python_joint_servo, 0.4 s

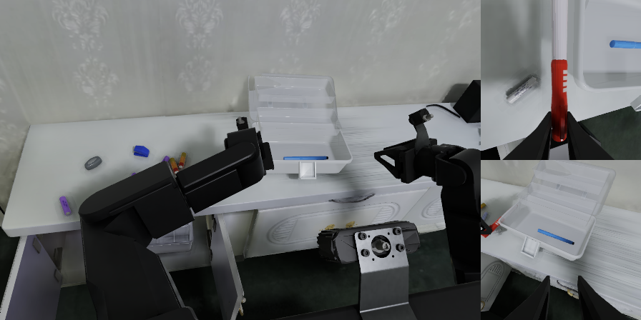R joints -16 38 -9 -129 -51 -4 85, 507 -286 516, 77 28 -57, 34 -94 0, 29. L joints 61 -13 -69 98 72 71 -69, 587 -24 389, 28 -32 -91, -9 -95 31, 15. Torso joints 274. Base. Camera 81 193 1022, 64 -22 -73, -20 -97 12
right.servo_j([-0.285, 0.656, -0.158, -2.256, -0.889, -0.077, 1.488])
right.gripper.move(0.029)
left.servo_j([1.065, -0.222, -1.205, 1.703, 1.255, 1.238, -1.200])
left.gripper.move(0.015)
torso.move(0.274)
base.move(0.000, 0.000, 0.000)

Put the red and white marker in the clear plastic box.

right.gripper.move(0.030)
left.servo_j([1.239, -0.236, -1.222, 1.768, 1.293, 1.262, -1.327])
left.gripper.move(0.000)
